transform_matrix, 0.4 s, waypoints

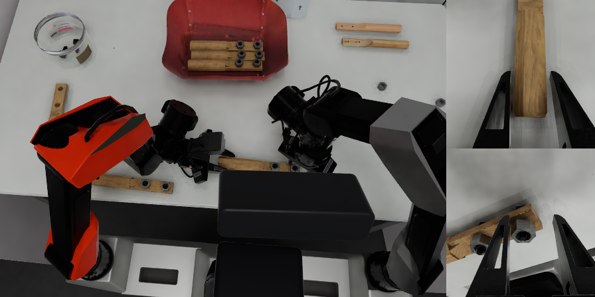R 209 -126 31, 0 1 -100, -51 -86 -1, 35. L 218 35 15, -4 -87 -50, -100 4 0, 32. Camera -41 48 800, 35 0 -94, 4 -100 1
right matrix: 0.859 -0.512 -0.002 0.209 -0.512 -0.859 0.013 -0.126 -0.009 -0.010 -1.000 0.031; gripper: 0.035
left matrix: -0.018 -0.999 -0.038 0.218 -0.499 0.042 -0.865 0.035 0.866 0.004 -0.500 0.015; gripper: 0.032

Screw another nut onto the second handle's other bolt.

right matrix: 0.958 0.286 -0.003 0.209 0.286 -0.958 0.009 -0.124 0.000 -0.009 -1.000 0.031
left matrix: -0.014 -0.999 -0.041 0.218 -0.501 0.043 -0.865 0.035 0.866 0.008 -0.501 0.014
